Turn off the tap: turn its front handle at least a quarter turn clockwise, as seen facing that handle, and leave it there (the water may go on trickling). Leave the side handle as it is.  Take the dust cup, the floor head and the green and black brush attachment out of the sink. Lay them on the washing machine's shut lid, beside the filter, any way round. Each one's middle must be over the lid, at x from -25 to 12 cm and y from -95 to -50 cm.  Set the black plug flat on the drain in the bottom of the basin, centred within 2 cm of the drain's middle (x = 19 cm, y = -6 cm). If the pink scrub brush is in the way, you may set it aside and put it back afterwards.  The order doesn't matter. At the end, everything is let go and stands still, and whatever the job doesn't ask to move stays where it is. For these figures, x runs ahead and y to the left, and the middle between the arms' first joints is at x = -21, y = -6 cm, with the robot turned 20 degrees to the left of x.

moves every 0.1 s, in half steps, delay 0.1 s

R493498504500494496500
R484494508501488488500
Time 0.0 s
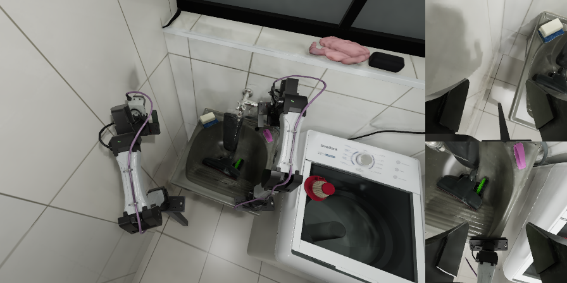C560 R565678367501590543600499499087 L429674368504555583600496498087

R471490514503478479500
R458484518503470470500
R459478525505466464493
R462474527506466462493
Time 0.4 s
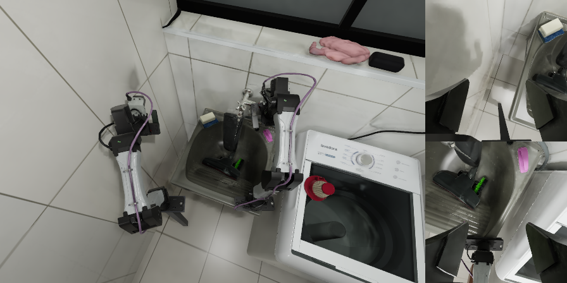C560 R559678369503590543599491511086 L429674368504555583600496498087

R466474530504466458492
R468474529504466458500
R468476527503466456494
R473478522501466457500
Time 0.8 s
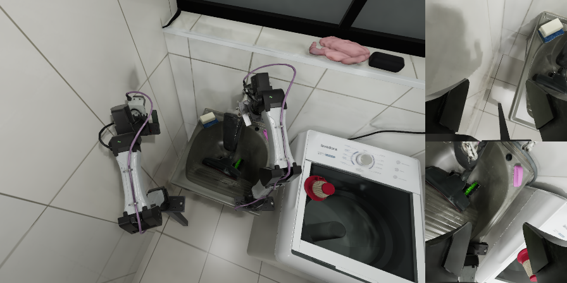C560 R551675374510587548592473529077 L429674368504555583600496498087

R473478522501464457495
R476478523501464457500
R477480522501462457495
R477480522503460456500
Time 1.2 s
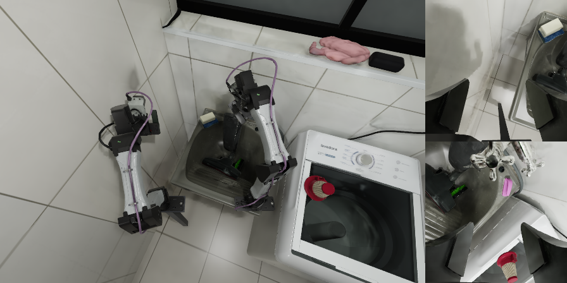C560 R545672379515584553578457545071 L429674368504555583600496498087

R477480527503460456494
R475478535504458458500
R471484545504458458494
R469488551502458459500
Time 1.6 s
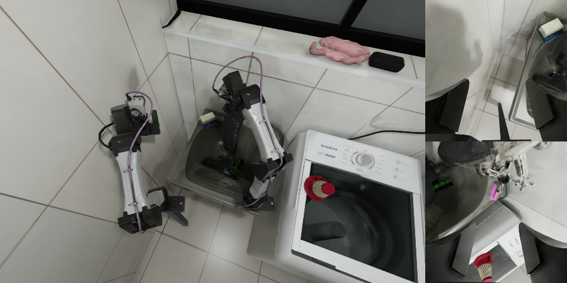C560 R541671382519581556558445560065 L429674368504555583600496498087

R475504559501458462495
R482516562500460464500
R491514549500472473500
R497522544500478478500
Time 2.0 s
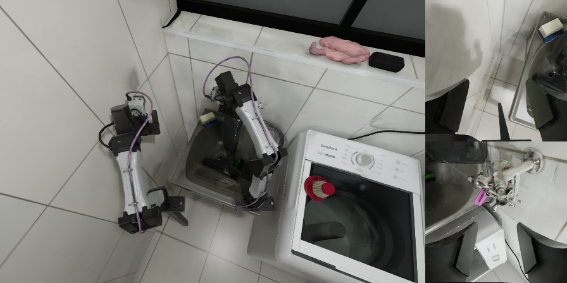C560 R538673389520578559535438570060 L429674368504555583600496498087

R501524539501486484500
R505528538500488487500
R505514529505492491500
R507510528504496494500
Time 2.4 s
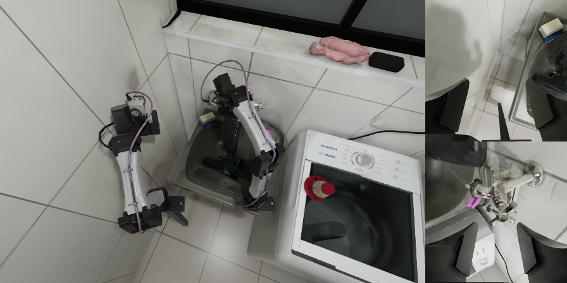C560 R537677394521578559524437574060 L429674368504555583600496498087

R507510523
R508510521
R508516521
R505518520
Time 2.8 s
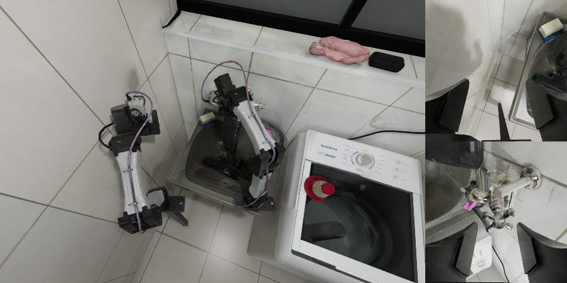C560 R538679396521577560523436574060 L429674368504555583600496498087

R505516520
R504514518
R503512514
R502508513
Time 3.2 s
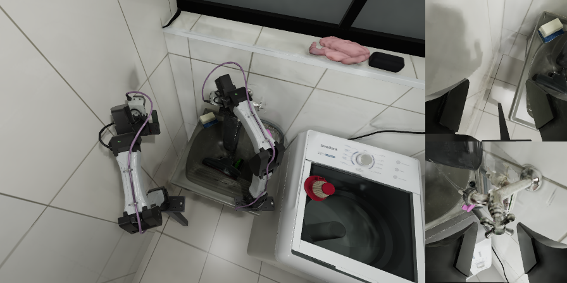C560 R539680398522577560523436573060 L429674368504555583600496498087

R500508509
R502510508
R502510508
R502510508
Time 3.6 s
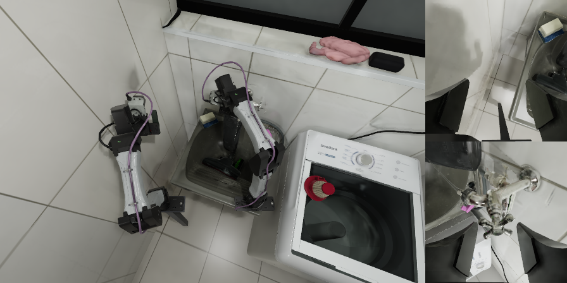C560 R539680399521576561523435573060 L429674368504555583600496498087

R501508506
R500508504
R498504501
hold
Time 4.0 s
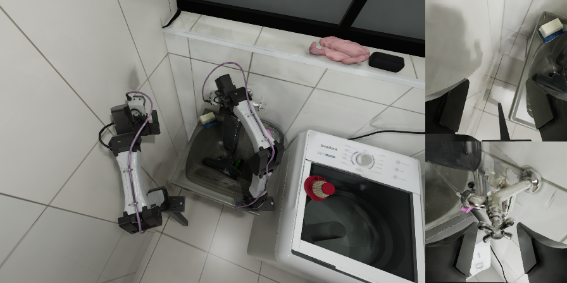C560 R539681399522577560522436573060 L429674368504555583600496498087

hold
hold
R500500500500500500460
R500500500500500500460
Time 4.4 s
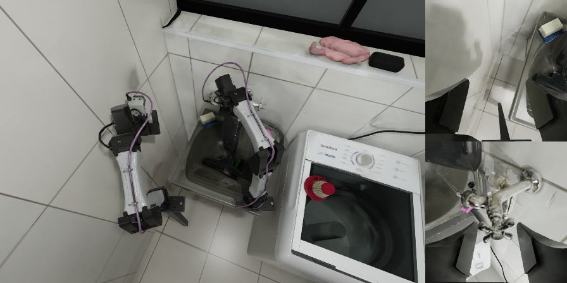C560 R539682400522577560522436574052 L429674368504555583600496498087

R500500500500500500460
R502500499500500500460
R502500499500500500460
R502500499506528522490
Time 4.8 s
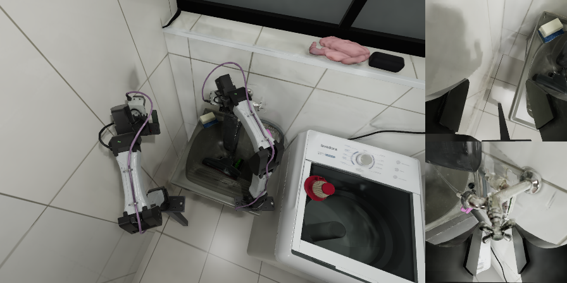C560 R539682400522577561522436573044 L429674368504555583600496498087

R502500499513556545490
R502500499521586570490
R504498498525606588490
R503498496528618598490
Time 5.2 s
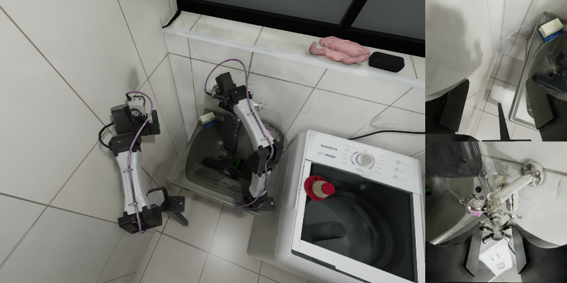C560 R538682400523576560550438560044 L429674368504555583600496498087

R501500497529624604490
R500500496530626608490
R500500496529626610490
R497502495530628612490
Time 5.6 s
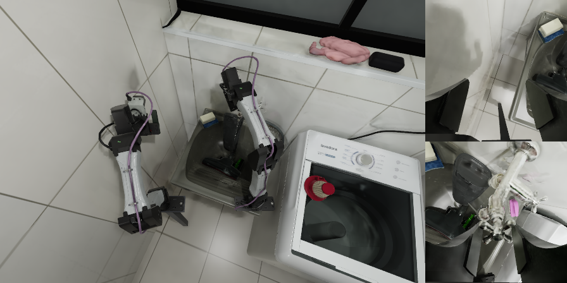C560 R536682400522577560594466508043 L429674368504555583600496498087

R496504495530628612460
R494504496521594583460
R494506496511558555460
R493506499502530532490
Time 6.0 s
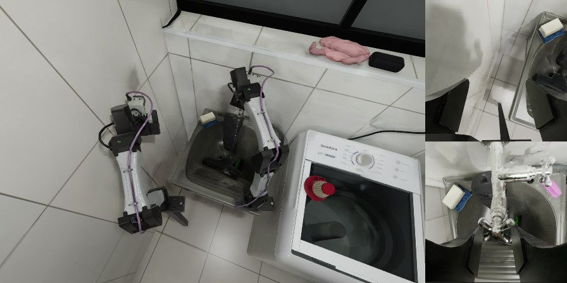C560 R536680401521577560589511456041 L429674368504555583600496498087

R493506499500516522490
R493506499500510518490
R493506499498506514490
R493506499498504514490
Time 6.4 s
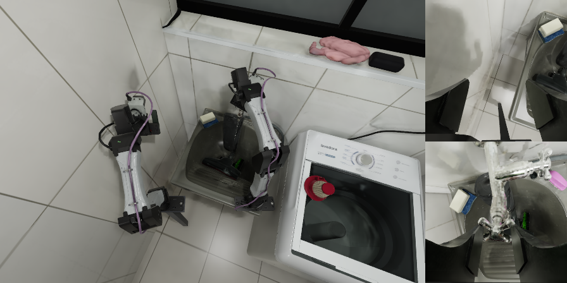C560 R536680402521577560584516449041 L429674368504555583600496498087

R493506499497504512490
R493506499499504512490
R493506499499504512490
R493506499499504512490
R493506499499504512490
R493506499499502512490
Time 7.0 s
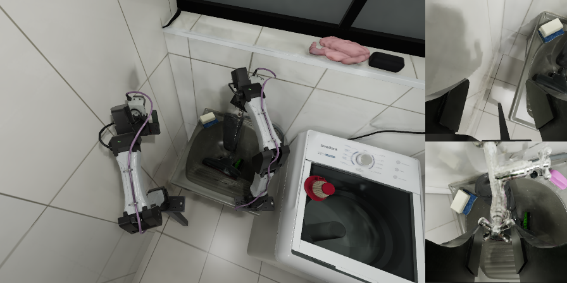C560 R536680402521578559584517448041 L429674368504555583600496498087

R497502499500500504490
R503498501501500497490
R504498500500498496516
R504498500500498496516
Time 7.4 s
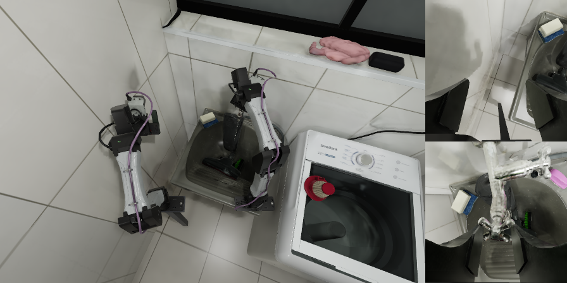C560 R536680402521578559583518447041 L429674368504555583600496498087

R503498501500498496516
R503496501
R503494501502500495500
R504494500502500495500
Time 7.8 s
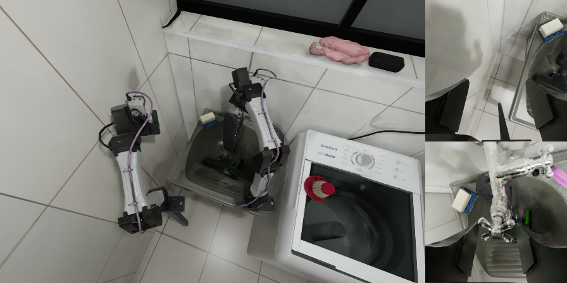C560 R536681402520578559583519447056 L429674368504555583600496498087

R504494500502500495500
R503484492502500495500
R499474485
R492456466502500495500
R484444448498498492500
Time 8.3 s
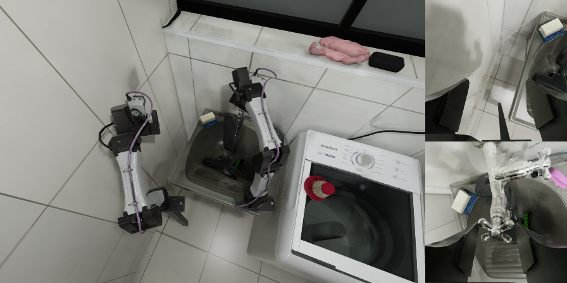C560 R536679402521577560583518448056 L429674368504555583600496498087

R470456430491492486500
R465474419484488481500
R458512427478486477500
R453536441476484474500
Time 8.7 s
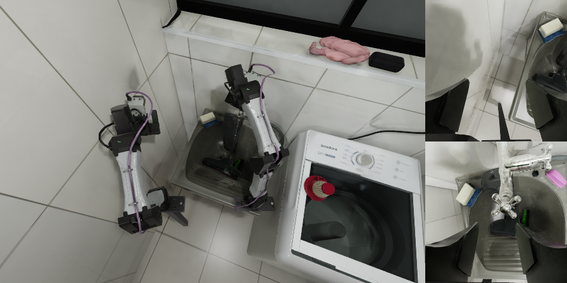C560 R529671395520576562588515454056 L429674368504555583600496498087

R452552466478484473496
R452558483479484470500
R458564505478482468500
R463564516478480468500
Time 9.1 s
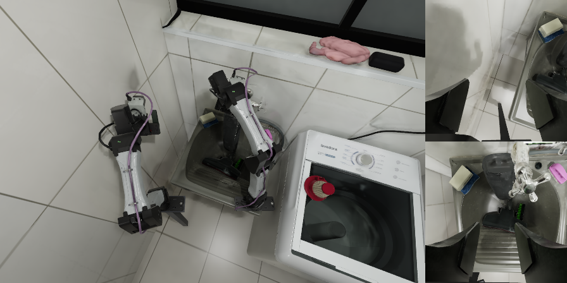C560 R519679391522579558593501463053 L429674368504555583600496498087

R471554527481478471500
R479544530484478472500
R486544536483474475500
R490548538483472475500
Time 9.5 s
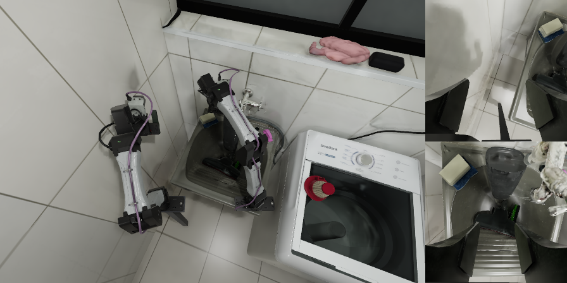C560 R513690398526581552596486474053 L429674368504555583600496498087

R499554538483470479494
R504554545485470483494
R508554549488466488495
R512564552488466490500
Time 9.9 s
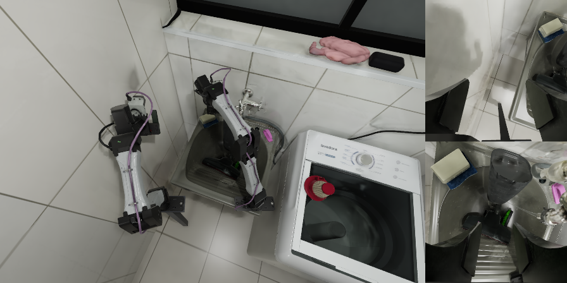C560 R512699404527582550596475490047 L429674368504555583600496498087

R514574551489462492500
R512574552492458493500
R503546538496468497500
R501530539502468499500
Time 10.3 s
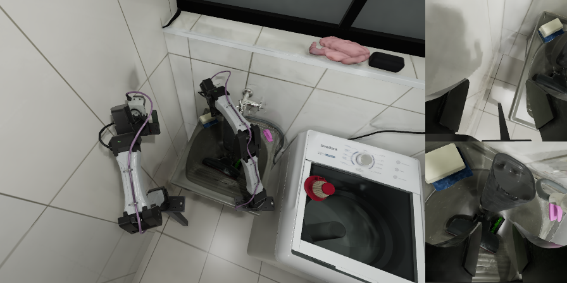C560 R517713410524585547594468509046 L429674368504555583600496498087

R499522538504470500500
R504530531504472498500
R504514522504480500500
R500504522505482502500
